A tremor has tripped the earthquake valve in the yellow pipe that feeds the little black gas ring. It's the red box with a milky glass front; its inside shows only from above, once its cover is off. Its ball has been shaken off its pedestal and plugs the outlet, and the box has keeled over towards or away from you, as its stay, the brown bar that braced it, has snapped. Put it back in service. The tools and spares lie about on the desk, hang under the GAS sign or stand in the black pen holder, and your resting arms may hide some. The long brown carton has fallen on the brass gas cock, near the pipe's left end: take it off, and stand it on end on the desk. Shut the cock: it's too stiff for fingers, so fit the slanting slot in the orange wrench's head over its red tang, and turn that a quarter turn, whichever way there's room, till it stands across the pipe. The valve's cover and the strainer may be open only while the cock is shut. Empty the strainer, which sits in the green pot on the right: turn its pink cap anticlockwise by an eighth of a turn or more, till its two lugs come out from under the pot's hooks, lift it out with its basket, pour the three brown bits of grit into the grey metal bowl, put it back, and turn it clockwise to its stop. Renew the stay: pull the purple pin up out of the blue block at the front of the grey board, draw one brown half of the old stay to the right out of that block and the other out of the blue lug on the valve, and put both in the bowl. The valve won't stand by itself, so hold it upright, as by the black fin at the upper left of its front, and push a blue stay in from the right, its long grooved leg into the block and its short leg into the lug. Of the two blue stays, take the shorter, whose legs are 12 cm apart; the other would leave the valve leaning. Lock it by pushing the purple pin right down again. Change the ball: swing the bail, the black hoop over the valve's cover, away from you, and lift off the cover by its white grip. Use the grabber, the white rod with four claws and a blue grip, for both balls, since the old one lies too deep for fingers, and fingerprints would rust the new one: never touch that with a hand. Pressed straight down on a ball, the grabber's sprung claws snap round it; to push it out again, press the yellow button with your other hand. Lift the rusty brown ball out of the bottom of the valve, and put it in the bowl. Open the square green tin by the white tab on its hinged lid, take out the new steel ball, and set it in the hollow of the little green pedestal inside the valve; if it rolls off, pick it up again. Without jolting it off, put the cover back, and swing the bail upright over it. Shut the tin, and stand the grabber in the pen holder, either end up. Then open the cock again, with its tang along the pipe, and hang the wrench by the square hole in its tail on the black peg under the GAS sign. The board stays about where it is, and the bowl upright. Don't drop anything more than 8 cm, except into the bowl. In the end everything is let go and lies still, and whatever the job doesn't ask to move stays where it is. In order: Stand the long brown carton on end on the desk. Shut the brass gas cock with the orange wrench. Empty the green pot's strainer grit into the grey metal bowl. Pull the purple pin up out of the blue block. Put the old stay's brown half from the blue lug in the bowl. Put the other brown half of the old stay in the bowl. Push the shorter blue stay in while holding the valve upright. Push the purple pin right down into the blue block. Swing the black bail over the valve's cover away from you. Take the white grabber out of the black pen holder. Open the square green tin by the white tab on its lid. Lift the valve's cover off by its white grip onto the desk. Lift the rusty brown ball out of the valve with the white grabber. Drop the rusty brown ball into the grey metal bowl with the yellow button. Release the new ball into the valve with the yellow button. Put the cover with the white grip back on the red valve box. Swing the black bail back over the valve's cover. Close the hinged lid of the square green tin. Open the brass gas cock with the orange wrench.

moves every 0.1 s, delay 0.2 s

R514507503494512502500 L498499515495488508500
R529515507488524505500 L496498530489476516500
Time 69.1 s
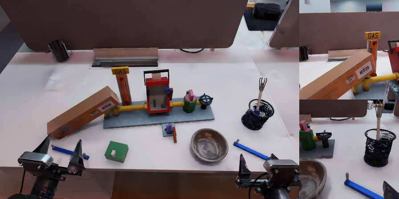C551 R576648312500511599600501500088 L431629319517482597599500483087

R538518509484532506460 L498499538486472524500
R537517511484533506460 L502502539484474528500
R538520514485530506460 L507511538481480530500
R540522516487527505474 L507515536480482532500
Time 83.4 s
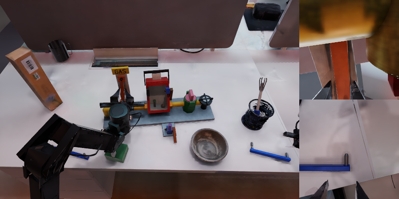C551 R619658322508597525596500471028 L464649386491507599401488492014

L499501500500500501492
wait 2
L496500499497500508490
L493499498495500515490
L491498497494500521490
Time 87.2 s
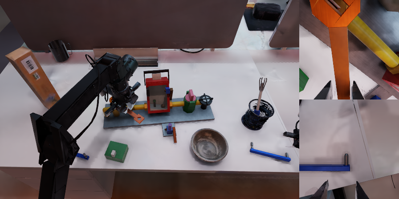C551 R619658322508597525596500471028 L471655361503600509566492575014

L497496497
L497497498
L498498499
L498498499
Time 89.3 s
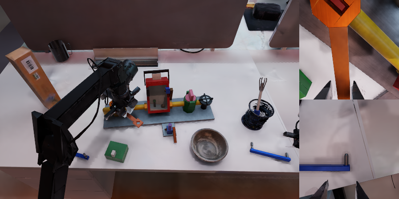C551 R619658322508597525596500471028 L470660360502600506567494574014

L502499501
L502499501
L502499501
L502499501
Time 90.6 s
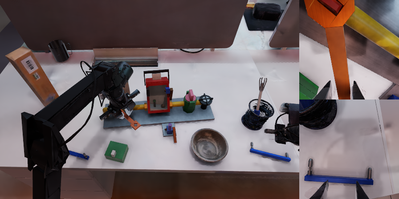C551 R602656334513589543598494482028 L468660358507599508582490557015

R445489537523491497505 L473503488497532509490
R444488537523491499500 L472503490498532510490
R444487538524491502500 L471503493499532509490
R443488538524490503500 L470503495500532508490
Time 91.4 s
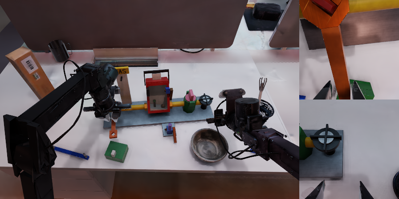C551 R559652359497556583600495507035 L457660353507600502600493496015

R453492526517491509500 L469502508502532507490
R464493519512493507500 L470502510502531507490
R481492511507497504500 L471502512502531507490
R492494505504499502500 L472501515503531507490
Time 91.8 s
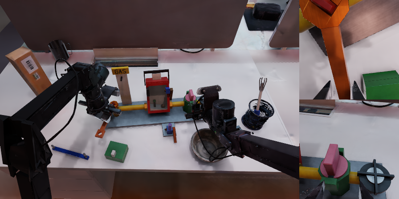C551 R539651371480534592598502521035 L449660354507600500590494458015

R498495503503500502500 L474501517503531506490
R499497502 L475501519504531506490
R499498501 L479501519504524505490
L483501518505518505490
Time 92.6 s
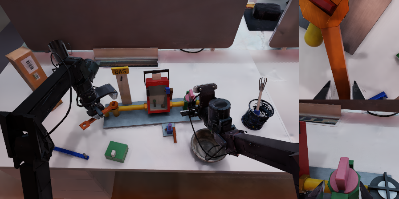C551 R537650373479530593598503521035 L441660359506600498561494421015

L504502500504483504490
L505501497503486502490
L503501498501492500523
L501500499500496500523
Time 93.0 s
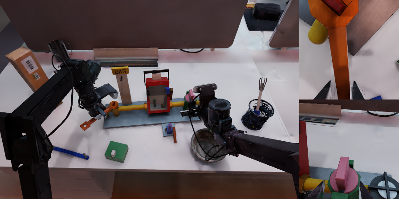C551 R537650373479530593598503521035 L442660358502600502572500431014

L501500499500498500516
hold
hold
hold
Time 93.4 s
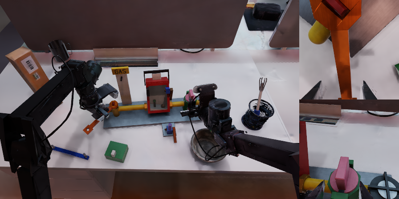C551 R537650373479530593598503521035 L442660359502600503574500433035

hold
L499492497
L499483496498500500500
L499480498
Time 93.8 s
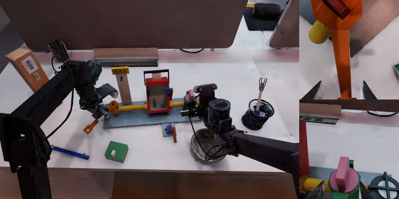C551 R537650373479530593598503521035 L442660358502600502575500434035

L500484499500500500500
L500495499
hold
hold
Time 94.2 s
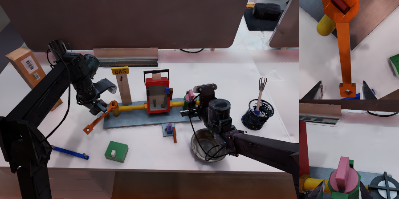C551 R537650373479530593598503521035 L442653358502600503575500434035

hold
hold
L500502500
hold
hold
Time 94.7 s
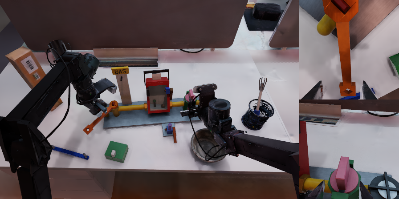C551 R537650373479530593598503521035 L442653358502600503575500434035

hold
R499502506 L522501506516500496500
R499504512500502500500 L545502511533499491500
R498504516500503500500 L564496512544500483500
R498503518500504501500 L568492510546501477500
R497503515500504501500 L567492504542502470500
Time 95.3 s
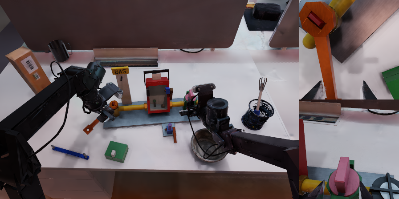C551 R536652375479531593598503521035 L452656356509597523575509434035

R498503511 L567490502539503466500
R500500506500502500464 L566491498533504464500
R501498503501501500464 L565493495528505463500
R501498502501501500480 L566497493518504474500
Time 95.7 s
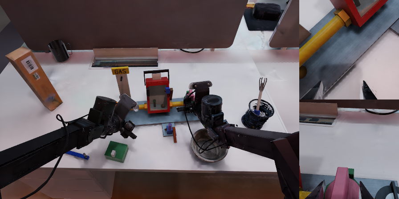C551 R535654380482531593598504518021 L479660351545563564577510437035

R500498502500500500489 L568501491509502484500
R496498500501489498489 L555500492505500492500
R493499498501478496489 L540500494503500497500
R491499497501470497490 L520496500503499498500
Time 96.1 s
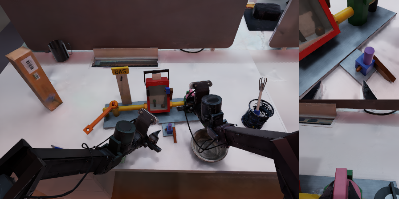C551 R536653380482531593598503518012 L501663346560544567574500433035

R491500496501468497490 L506495503502498498500
R494500495501468497490 L501494503502498498500
R494500494501467498490 L501494503
R495500494500468499490 L500494503
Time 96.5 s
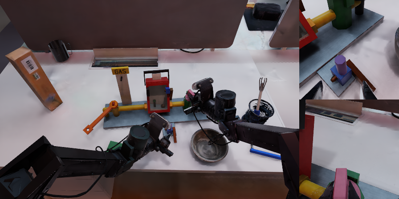C551 R535654380449531580584500553012 L508665344560543567574500433035

R497500494500469499490 L501494503
R498500496500476499490 L501496502
R499499497501482500490 L500497501
R499492499500493500490
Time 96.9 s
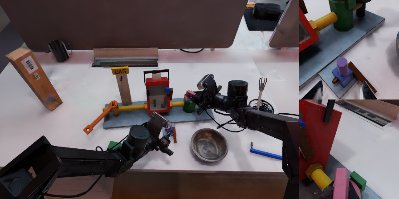C551 R534654380424531557560501580012 L509663345560542568575500434035

R499485500500501500490
R499473499
R499462499500500500490
R500456498
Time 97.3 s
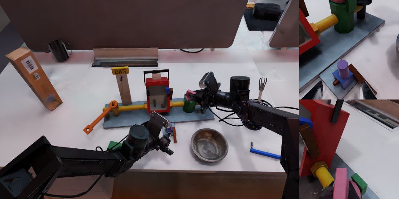C551 R534652380422532553557501582012 L509663345560541568575500434035

R500455495499499500490
R507465471487503503490
R513479447474506505490
R515496431464506507490
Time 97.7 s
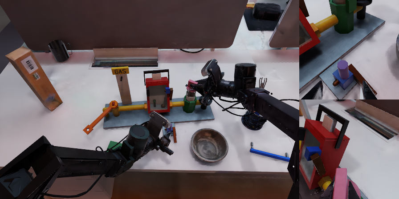C551 R535637379423533554558503581012 L509663345560541568575500434035

R515507428463507507490
R516518430464507507490
R516522432466507507490
R514528437467508508490
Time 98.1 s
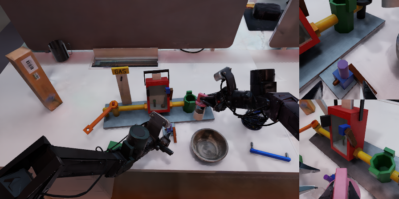C551 R541636352425549545565541564012 L509663345560541568575500434035

R513531440467509508490
R508520464467514511490
R504508487467518514490
R501500501469521517490
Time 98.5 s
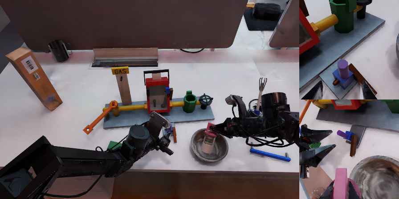C551 R546647332426558533567568531012 L509663345560541568575500434035

R501500504469521519490
R501499505470520522490
R502500504471519524490
R502501502472517526490
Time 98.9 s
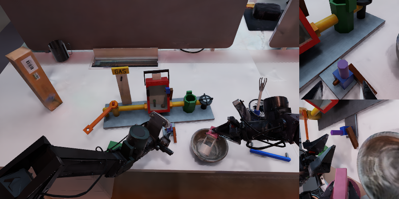C551 R548649334423554534553584485012 L509663345560541568575500434035

R502501502473516528490
R502502501474513528490
R502501500476511528490
R501501498482507523490
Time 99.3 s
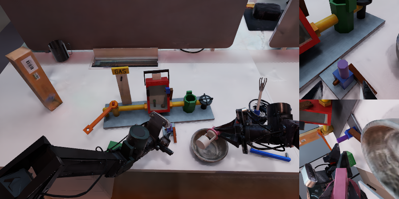C551 R550652335417542536522585452012 L509663345560541568575500434035

R500501497488504517490
R499499497494501510490
R499497498497500505490
R499495498499499503490
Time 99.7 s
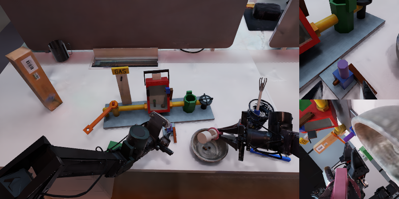C551 R550654335412529538496575434012 L509663345560541568575500434035

R499496497499499503490
R499496497500499503490
R499496497500499503490
R499497498
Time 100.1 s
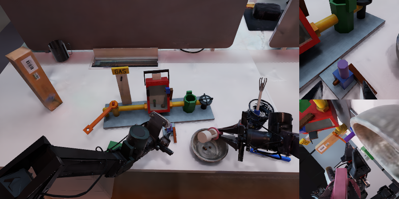C551 R550654335412528538495575434012 L509663345560541568575500434035

R499498498
hold
hold
hold
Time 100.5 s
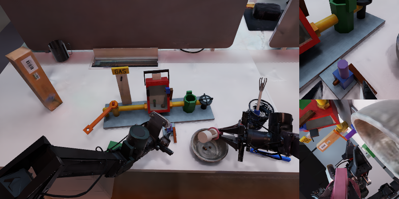C551 R550653335411526538494575434012 L509663345560541568575500434035

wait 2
R500498497509495489490 L504502505
R499496495518491479490 L507504509
R497495494525487472490 L510507513
R497496495527485469490 L510509515
R496496497529483470490 L508507513
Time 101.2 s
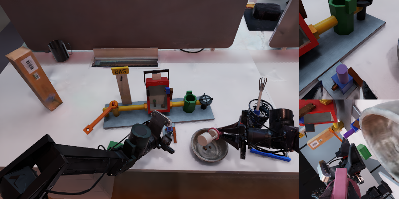C551 R549650334414537535515585449012 L511664347560541568575500434035

R496496499530482472490 L507505510
R495490509534484477490 L505503505500501500465
R495483519538486480490 L503502502500501500465
R494478529541488483490 L502501500500501500479
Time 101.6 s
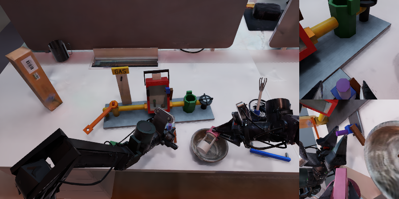C551 R547647334422552534551585489012 L513666351560541569575500434021

R494477533542489485490 L502501500500501500488
R494479533542489485490 L502493500500501500488
R494480533543489485490 L501484500500501500488
R493482533543489485490 L491487490498500501490
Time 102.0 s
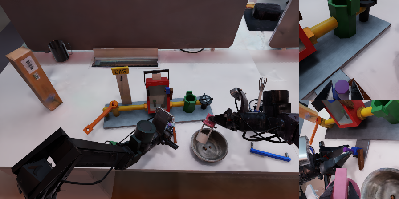C551 R544639344424546547564567538012 L513666351560541569575500434012

R493485533542490486490 L482495481497500501490
R493487532542490486490 L473514472480496502490
R492489532542490486490 L470528469463491503490
R489492541536491488490 L474525473456486502490
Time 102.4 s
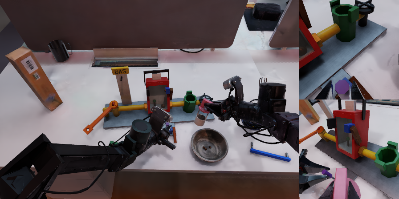C551 R541633355423532555564526573012 L508662346559546566576496435013

R486493550531493490490 L480519477455484502490
R487496546519497494490 L482514479457482502490
R489500538508500497490 L482514478458480503490
R495501523502502499490 L482516477458477506490
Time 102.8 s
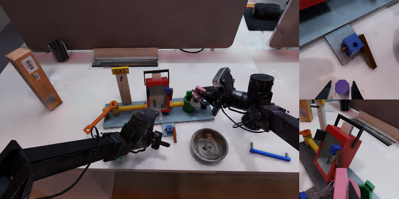C551 R537632370420522556555491583012 L500666340546577544587471460013

R500501511501503499490 L482515477459476507490
R501499506 L481513477460474508490
R502498506 L481512477461473510490
R502498505 L482510478463473512490
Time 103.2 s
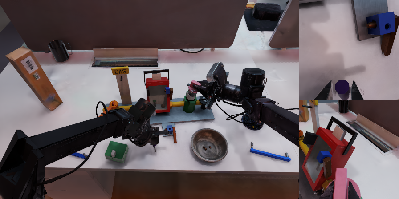C551 R535633375420522556555490583012 L496670336532593518595468497012

R502499505 L484509479465473512490
R501499504 L487514483473479510490
R500499503 L491519487480485508490
L495516492489493505490
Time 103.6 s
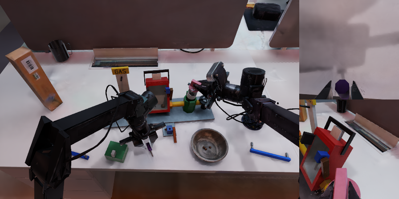C551 R536633376421522558557489582012 L490674331517597484591491541013

L497511494494497502490
L498504494497499501490
L498502494497500501490
L497501494497500501518
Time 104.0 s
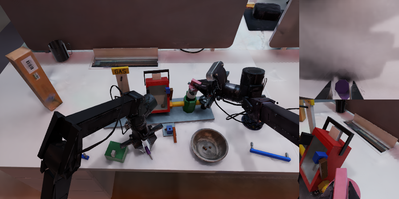C551 R536633376421522558557488581012 L490679331516596479588496547013

L497501494497499501518
L497501494497499501513
L497501494497500502500
L498500495497500502500
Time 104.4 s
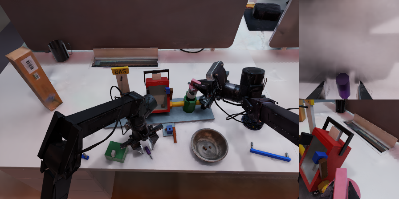C551 R536633376422522558557488581012 L489679330516596478588496547029

L498500497
hold
L495479502504503501500
L492458504508507503500
